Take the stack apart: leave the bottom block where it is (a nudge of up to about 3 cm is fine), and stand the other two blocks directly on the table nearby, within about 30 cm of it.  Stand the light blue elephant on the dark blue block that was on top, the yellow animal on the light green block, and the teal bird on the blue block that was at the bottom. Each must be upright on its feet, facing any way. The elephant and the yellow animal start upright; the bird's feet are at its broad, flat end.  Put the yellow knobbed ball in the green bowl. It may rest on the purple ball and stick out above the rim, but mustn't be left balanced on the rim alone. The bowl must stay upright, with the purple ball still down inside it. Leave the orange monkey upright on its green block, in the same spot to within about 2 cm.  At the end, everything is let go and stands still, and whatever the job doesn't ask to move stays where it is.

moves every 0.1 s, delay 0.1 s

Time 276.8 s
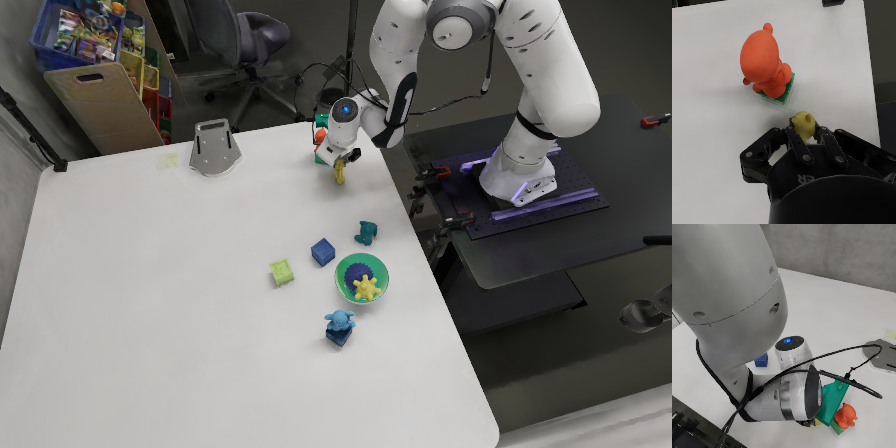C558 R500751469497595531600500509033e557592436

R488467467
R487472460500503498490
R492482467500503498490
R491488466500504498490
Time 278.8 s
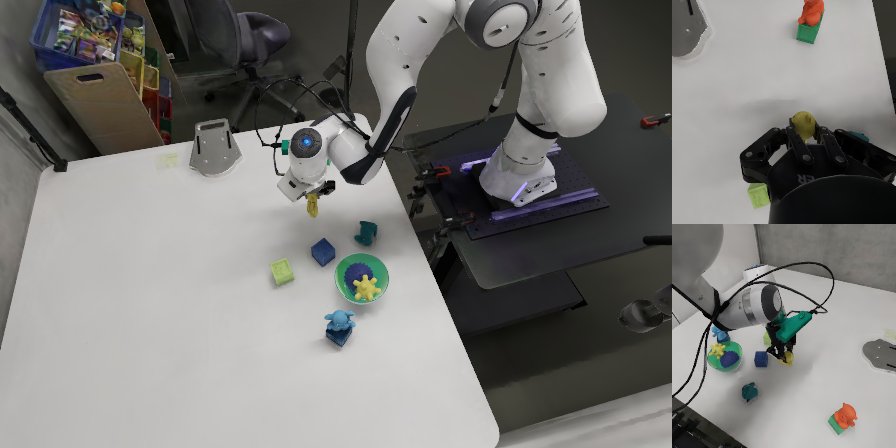C558 R478731418499595531600501500033e561587419

R480504458500505497490
R478503454500505497490
R481505461500505498490
R481505459500504498490
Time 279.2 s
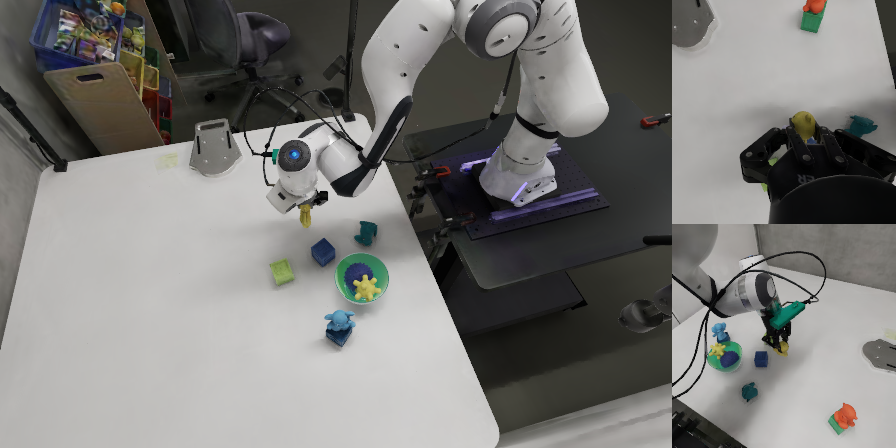C558 R473728407500595532600501498033e559589415

R481505457500505498490
R479503453499505497490
R482505459499504497490
R481505457499504497490
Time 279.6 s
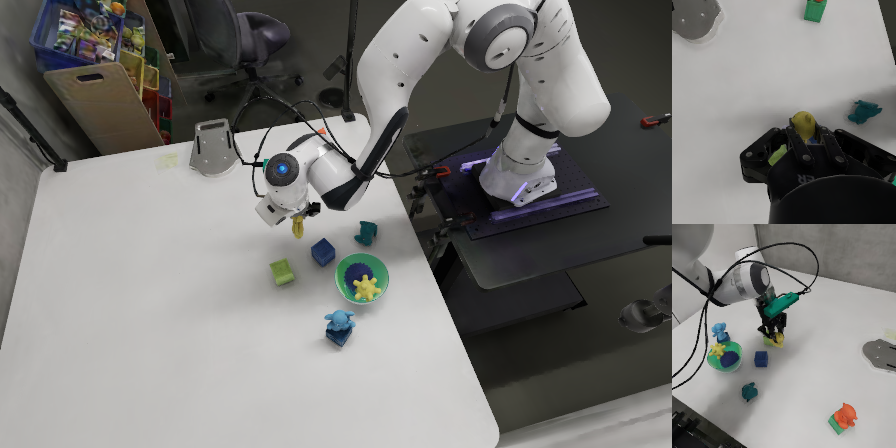C558 R469726396500595532600501496033e557593411

R481506455499504497490
R480507453499505497490
R482508457499504497490
R485514462499504497490
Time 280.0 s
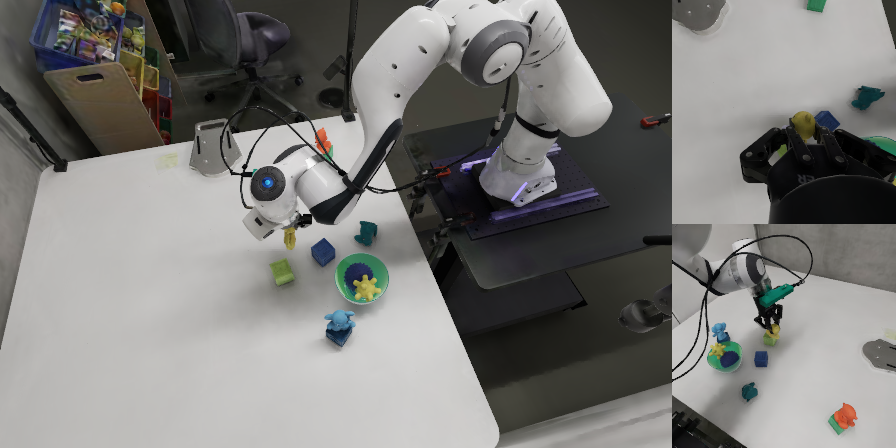C558 R464724386501595533600501494033e555598407

R488519468499504497490
R490522472499504497490
R492522475499504497490
R493521477499504497490
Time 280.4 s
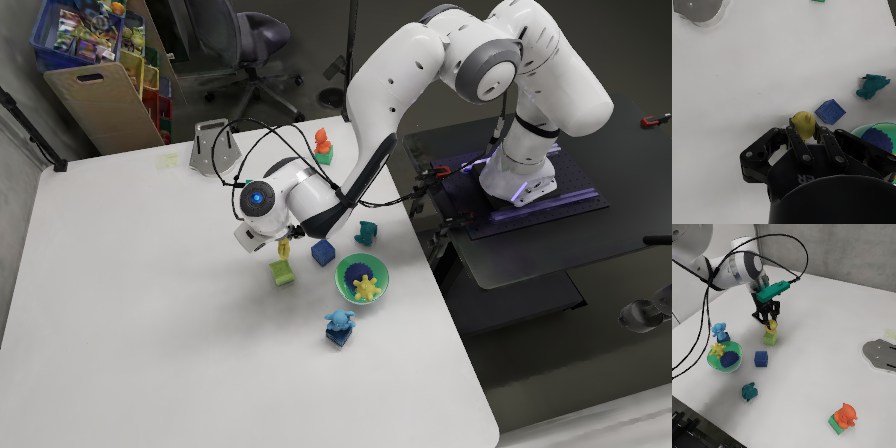C558 R461727380502594533600501492033e553604403

R494518478498504498490
R495516479498503498490
R497515480498503497490
R498515481499503497490
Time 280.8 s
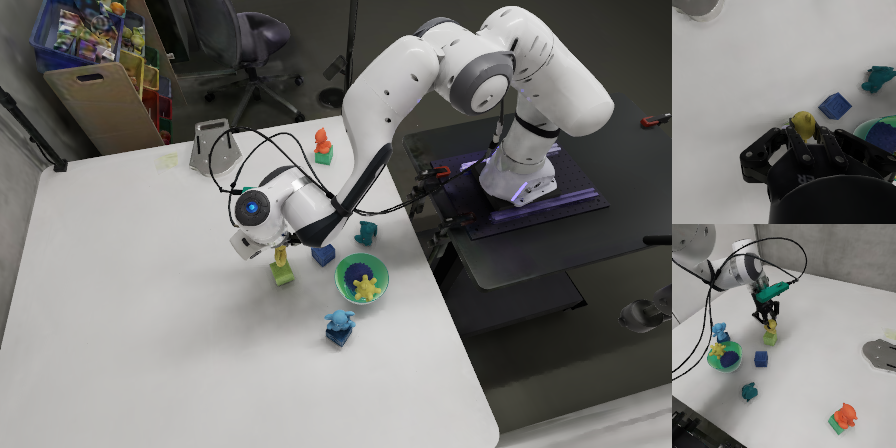C558 R459729377502594533600501490033e552608402

R499515482499503497490
R500514483499502497490
R501512486498502497490
R501511487498502497490
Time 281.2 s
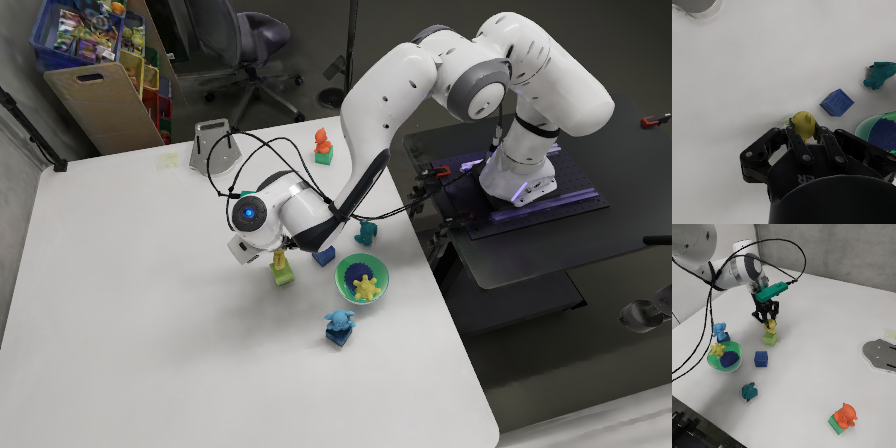C558 R458730376502594533599501490033e551610401

R502510489498502497490
R503509489499502497490
R501508490
R499505493
